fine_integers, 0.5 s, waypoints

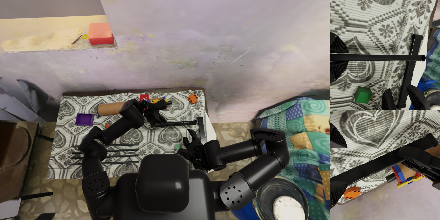R 309 -151 101, 81 23 -54, 58 -40 71, 56. L 380 -20 83, -22 -57 -79, -96 -2 29, 15. Camera 72 -13 1153, 35 -1 -94, -4 -100 -1
30868,-15076,10059,20089,14732,12764,5582,37965,-2042,8273,18720,-16663,2960,1484

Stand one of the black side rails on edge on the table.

29244,-18344,8493,24031,11073,11660,5622,38937,-1584,4465,19575,-17782,5646,0
